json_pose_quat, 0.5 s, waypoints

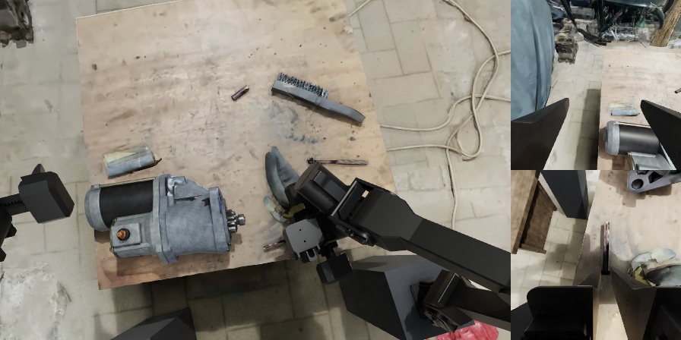R 180 -87 28, -4 44 -90, 99 11 1, 9. L 355 312 268, 76 1 -65, 0 -100 -2, 86. Camera 165 11 774, 22 -7 -97, -26 -97 1
{"right": {"position": [0.180, -0.087, 0.028], "rotation": [0.168, -0.650, -0.725, -0.154], "gripper": 0.009}, "left": {"position": [0.355, 0.312, 0.268], "rotation": [0.010, -0.907, 0.005, -0.420], "gripper": 0.086}}

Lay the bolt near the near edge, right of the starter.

{"right": {"position": [0.179, -0.084, 0.021], "rotation": [0.169, -0.650, -0.725, -0.152], "gripper": 0.022}, "left": {"position": [0.355, 0.313, 0.268], "rotation": [0.010, -0.907, 0.004, -0.420]}}
